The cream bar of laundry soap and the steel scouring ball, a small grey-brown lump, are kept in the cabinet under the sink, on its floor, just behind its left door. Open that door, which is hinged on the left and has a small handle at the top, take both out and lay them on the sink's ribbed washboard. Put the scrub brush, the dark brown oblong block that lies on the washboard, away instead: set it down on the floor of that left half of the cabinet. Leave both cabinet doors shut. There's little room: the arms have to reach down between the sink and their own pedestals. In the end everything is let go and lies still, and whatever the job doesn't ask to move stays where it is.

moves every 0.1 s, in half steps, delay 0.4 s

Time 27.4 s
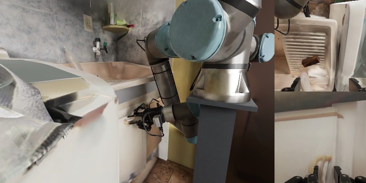C512 R490569402410529534473404509032 L477427383461589524447500415088

R537494520521482479500
R531494519519484483490
R529488519521484483490
R529484521521486483491
R529478523525486481491
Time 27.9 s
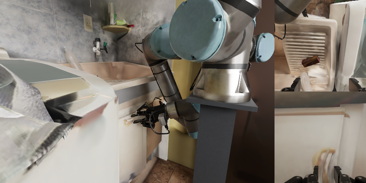C512 R495569405410533528465406499030 L477427383461589524447500415088

R527480521521488481495
R527472527529486477490
R528468533535484472491
R524468539539484472482
R520470541541486470482
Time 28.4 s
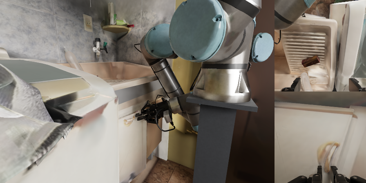C512 R500568408411539525457411485019 L477427383461589524447500415088

R514474539539488474490
R508478542539490474491
R502484544539492474500
R498488546537494476500
R492492546535494474500
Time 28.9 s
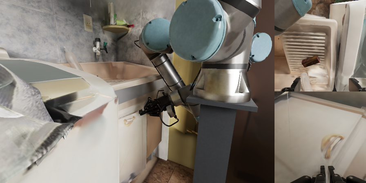C512 R504564413415546526447422467006 L477427383461589524447500415088

R488496547535494474500
R484500547533494474499
R488500537527494479499
R490508537525492477499
R492516534525490473499
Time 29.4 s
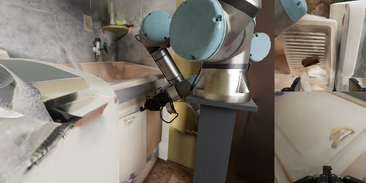C512 R504562419421552532439438450000 L477427383461589524447500415088

R493516530523490473499
R497524524522486467499
R501530518522482463499
R508532504520476457499
R516532491516470455499
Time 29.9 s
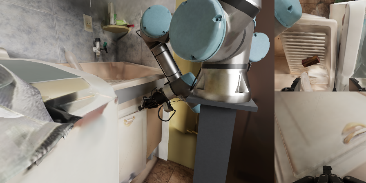C512 R503563425426556538434454440000 L477427383461589524447500415088

R515524487510474461499
R519518479506474466499
R521514471503474470499
R524512465501474470499
R519508471499478476499
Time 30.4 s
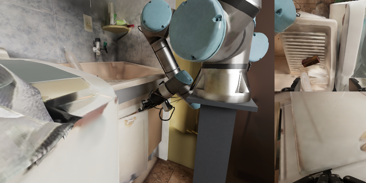C512 R503567427435566537434474429000 L477427383461589524447500415088

R518508467497478478500
R518506465495476478499
R520506461493474478499
R518504463493476480500
R518504461493474480499
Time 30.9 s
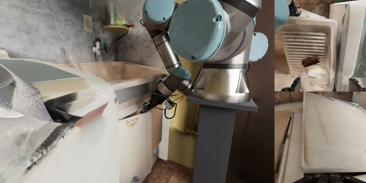C512 R506570423442576530441486421000 L477427383461589524447500415088

R518504459491474482500
R518502457491472482499
R518502457491474484500
R516500457489474486500
R516500455489474486500
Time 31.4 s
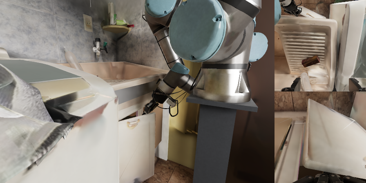C512 R509571417447582521450489414000 L477427383461589524447500415088

R516500453489472488500
R516498451489472488500
R512498461492478490500
R510498459492478492499
R510498459490478492499
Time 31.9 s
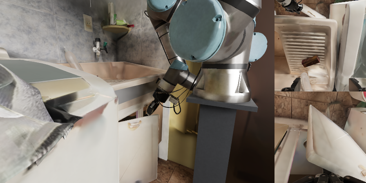C512 R512572411452587510461489408000 L477427383461589524447500415088

R510498455490476494500
R510498453490474494499
R508498458490476494500
R508498456492476496500
R506498456490476496500
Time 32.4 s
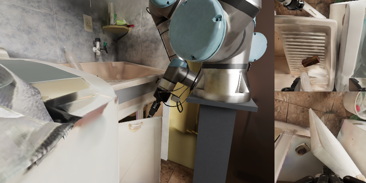C512 R514572404456590499472486405000 L477427383461589524447500415088

R506498454490476498500
R506498450490474498499
R506498452490474498499
R504498450490476500500
R502498450492476502499
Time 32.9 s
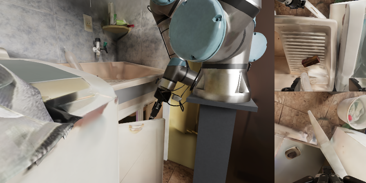C512 R515572398459591489484482403000 L477427383461589524447500415088

R500496450492476502500
R500498448492476502499
R500498448490476502499
R498498456492480502499
R494496458492480504500
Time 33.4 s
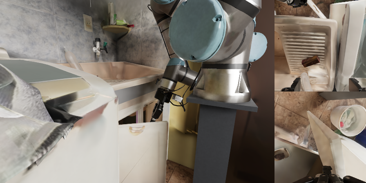C512 R516572390462590480497477403000 L477427383461589524447500415088

R492498456492482504500
R492498454492480504500
R492498452492480504500
R492500450492480504500
R492500450492480504500
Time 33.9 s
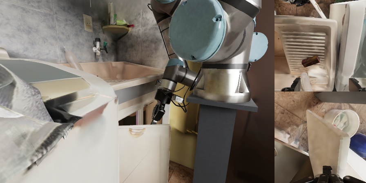C512 R517572383463589472508473404000 L477427383461589524447500415088

R492500458494484504500
R490500458494484504500
R488500459494486504500
R486500457494484504499
R484500455494484504500
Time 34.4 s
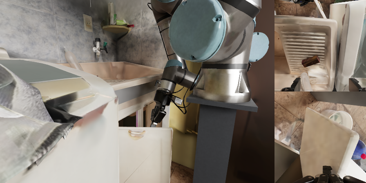C512 R515571376464587465518469407000 L477427383461589524447500415088

R484500453494484504499
R484500453492484504500
R484500451492484504500
R484500457494486504500
R482500457494486504500
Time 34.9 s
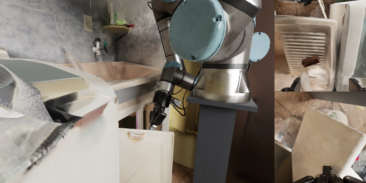C512 R514571370466585459526467409000 L477427383461589524447500415088

R480498459494488504500
R480498457494488504500
R478498457494488504500
R478500455494488504500
R476500455494486504499
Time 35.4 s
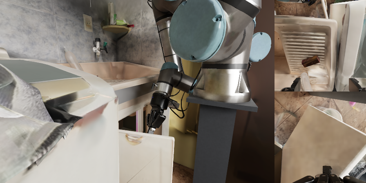C512 R511571363467582454534465413000 L477427383461589524447500415088

R476500455492486504500
R478500459494488504500
R485508479496496504514
R492518496500502502500
R497526514502508502500
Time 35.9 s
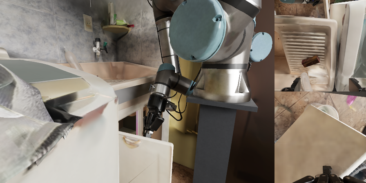C512 R508571357468580450540463416000 L477427383461589524447500415088

R499530524504514502500
R499534530506516500493
R500534534506516500490
R499532532506514500490
R499532532506516500504
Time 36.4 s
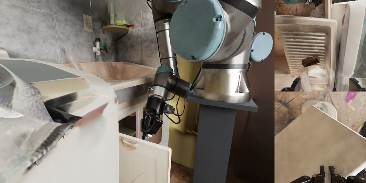C512 R506573354468579448542462417013 L477427383461589524447500415088

R499534532508516500511
R498536532508518502513
R498536532508520502513
R496538532508520502500
R498538532508520502500
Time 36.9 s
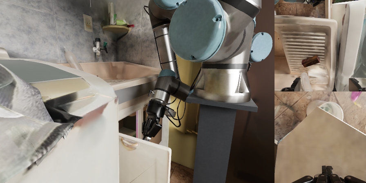C512 R506578359464581453535465413004 L477427383461589524447500415088

R496538532508520502512
R496538532510520502512
R496538532510520502512
R496538532510520502512
R496540532510520504500
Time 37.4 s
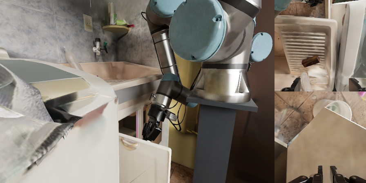C512 R506583364459582461526469409017 L477427383461589524447500415088

R495534528508518504500
R495534526508518504512
R495536526508520504512
R495536528508520504512
R495538530510522504512
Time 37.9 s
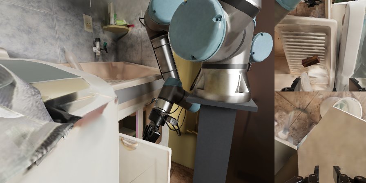C512 R505589368455584469517474405029 L477427383461589524447500415088

R495538530510522504500
R497532526508518504500
R497532524508518504512
R497534526508518504512
R497536526508520506512
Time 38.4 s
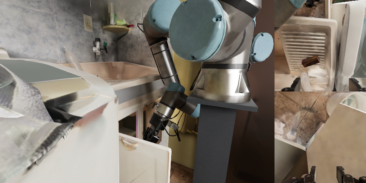C512 R505595373451584478507479403041 L477427383461589524447500415088

R495538528508520506512
R495538530510522506500
R497530524508516504500
R497530524508518506511
R497532524508518506511
